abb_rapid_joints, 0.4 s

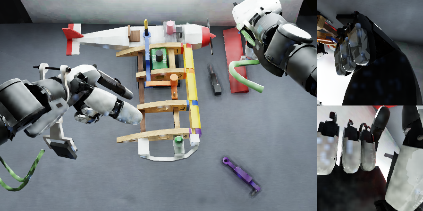R joints -22 -95 118 -57 -18 -11, 643 -162 75, 0 26 -97, -100 -2 -1, 21, tips 38 96 69, 40 50 74, 25 72 4, 40 72 -9, 54 69 -26. L joints 23 -59 67 21 28 -34, 460 110 132, 13 -98 -17, 77 20 -61, 88, tips 21 -128 72, 28 -15 77, 17 -69 6, 31 -69 -8, 46 -70 -20. Camera 169 52 745, 44 0 -90, 0 -100 0
T_ROB_R: MoveAbsJ [-22.3,-94.9,118.4,-57.5,-18.0,-11.3], vmax, fine, tool0;
T_ROB_R: g_MoveTo 21.3;
T_ROB_R: Set_thumb [38.2,95.9,68.7];
T_ROB_R: Set_index [40.2,50.1,74.2];
T_ROB_R: Set_middle [25.1,72.4,4.1];
T_ROB_R: Set_ring [39.5,72.3,-8.6];
T_ROB_R: Set_little [54.5,68.8,-25.6];
T_ROB_L: MoveAbsJ [22.7,-59.4,67.3,21.1,27.9,-34.3], vmax, fine, tool0;
T_ROB_L: g_MoveTo 87.7;
T_ROB_L: Set_thumb [21.5,-127.5,72.4];
T_ROB_L: Set_index [28.3,-14.8,76.6];
T_ROB_L: Set_middle [17.4,-68.8,5.9];
T_ROB_L: Set_ring [31.5,-69.0,-7.6];
T_ROB_L: Set_little [45.9,-69.7,-20.4];

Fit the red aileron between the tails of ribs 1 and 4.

T_ROB_R: MoveAbsJ [-23.3,-96.1,119.9,-59.3,-17.1,-9.2], vmax, fine, tool0;
T_ROB_R: g_MoveTo 19.8;
T_ROB_R: Set_thumb [38.2,95.6,68.7];
T_ROB_R: Set_index [40.2,50.6,74.0];
T_ROB_L: g_MoveTo 92.9;
T_ROB_L: Set_thumb [21.6,-127.1,72.4];
T_ROB_L: Set_index [28.4,-15.3,76.5];
